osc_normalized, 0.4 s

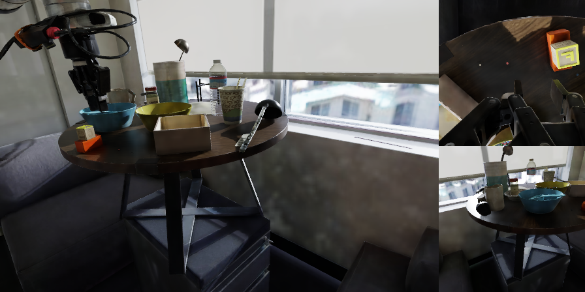R 384 -15 113, 4 -4 -100, -2 100 -4, 38. Camera 64 -607 227, 76 54 -36, 57 -82 -5

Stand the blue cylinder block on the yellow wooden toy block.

[0.156, -0.274, -0.009, -0.085, 0.209, -0.374, 0.14]
